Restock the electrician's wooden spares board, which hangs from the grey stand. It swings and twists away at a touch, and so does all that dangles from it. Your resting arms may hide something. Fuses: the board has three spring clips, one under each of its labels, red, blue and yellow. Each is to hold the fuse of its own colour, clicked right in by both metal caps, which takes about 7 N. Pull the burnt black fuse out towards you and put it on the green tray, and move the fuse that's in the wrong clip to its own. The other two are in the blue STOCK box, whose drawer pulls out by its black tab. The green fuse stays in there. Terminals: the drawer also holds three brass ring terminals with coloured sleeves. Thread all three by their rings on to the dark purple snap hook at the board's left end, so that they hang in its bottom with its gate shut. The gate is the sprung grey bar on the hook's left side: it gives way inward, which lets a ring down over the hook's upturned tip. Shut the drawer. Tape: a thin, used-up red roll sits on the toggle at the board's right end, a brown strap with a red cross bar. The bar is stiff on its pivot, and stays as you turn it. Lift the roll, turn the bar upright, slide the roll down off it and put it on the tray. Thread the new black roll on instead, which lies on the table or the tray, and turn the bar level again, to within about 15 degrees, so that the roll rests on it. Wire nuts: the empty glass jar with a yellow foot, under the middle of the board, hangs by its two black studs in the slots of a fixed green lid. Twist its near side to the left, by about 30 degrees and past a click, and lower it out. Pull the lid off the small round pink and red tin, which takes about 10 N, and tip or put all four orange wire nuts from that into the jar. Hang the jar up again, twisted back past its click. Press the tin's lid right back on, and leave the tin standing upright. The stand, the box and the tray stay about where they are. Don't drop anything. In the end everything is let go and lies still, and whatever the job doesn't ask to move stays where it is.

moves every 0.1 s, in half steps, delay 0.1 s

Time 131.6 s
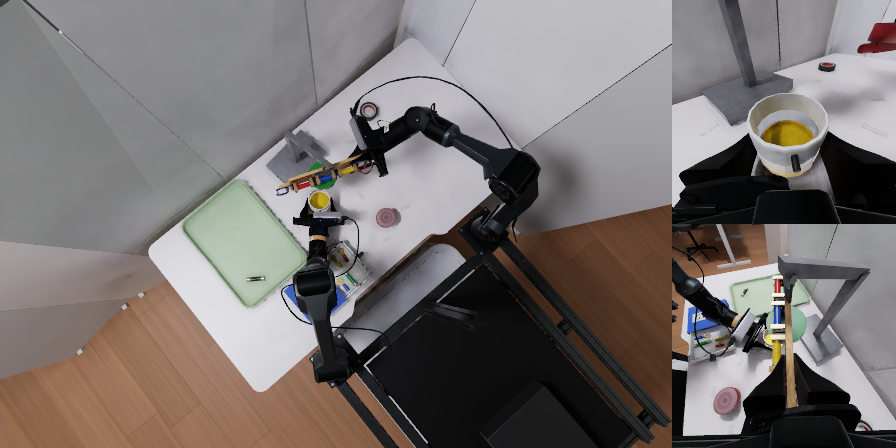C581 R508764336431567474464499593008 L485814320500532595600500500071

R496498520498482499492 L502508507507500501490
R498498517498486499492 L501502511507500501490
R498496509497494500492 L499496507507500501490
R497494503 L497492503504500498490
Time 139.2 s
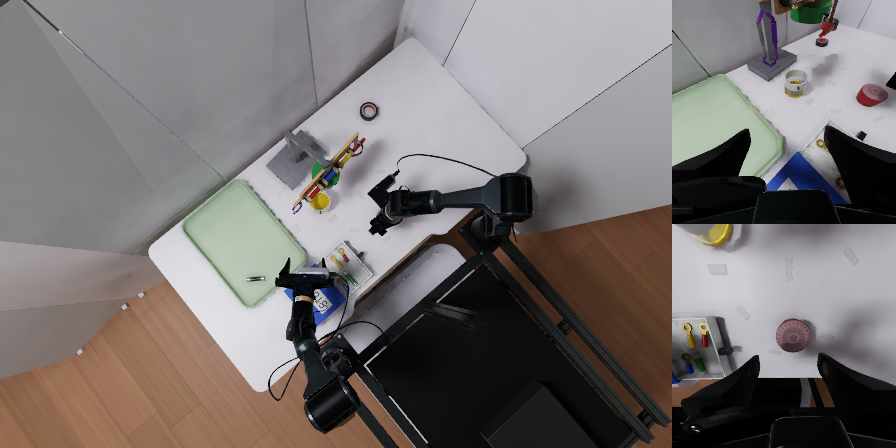C581 R538797301499600499576501565074 L476789269500558582600501500094

R503504505 L503504497
R502504504 L500504497
R502504504 L500504497
R502504504 L501504498
R502502504 L503504497
R502502504 L503504497
R502502504 L500504497
R502502504 L501504498
R502502504 L503504497
R502502504 L503504497
R504518511501500498513 L501504498
R507536517500500497513 L503504497
R506542521501500498506 L503504497
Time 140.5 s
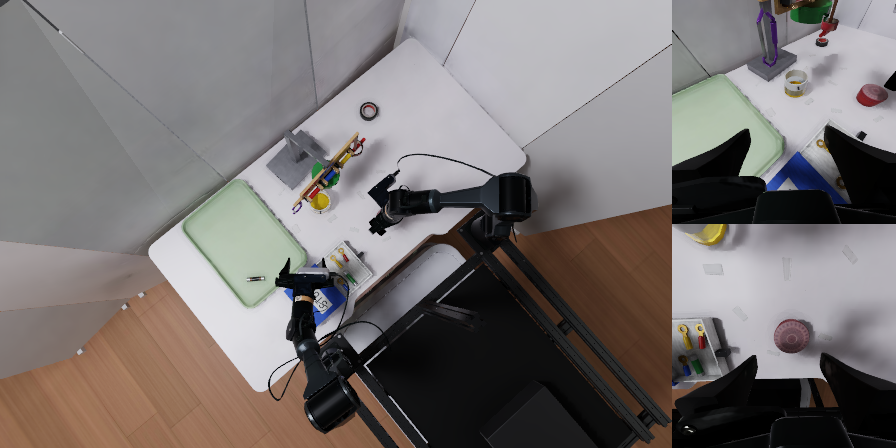C581 R539799302501600499577500564086 L476789269500558582600501500094

R501542520 L500504497
R498540517 L500504497
R498542511 L503504497
R496532507 L503504497
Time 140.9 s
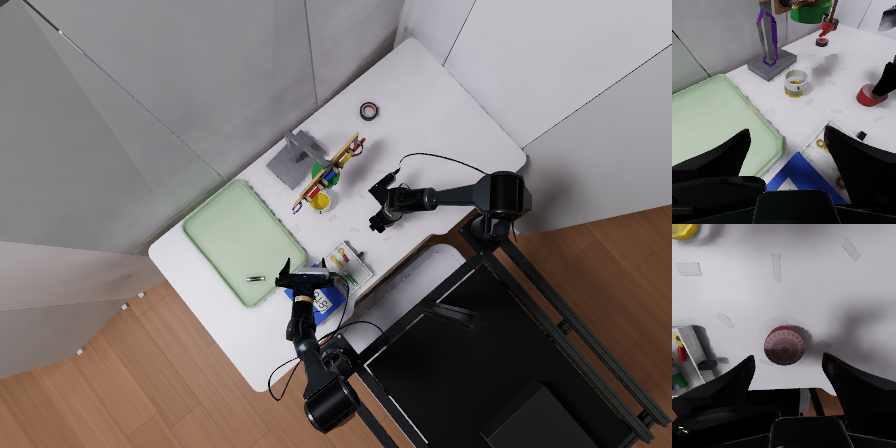C581 R540806305502600500577499563087 L476789269500558582600501500094

R496526505 L503504497
R496524502 L503504497
R499524502 L501504498
R499522502
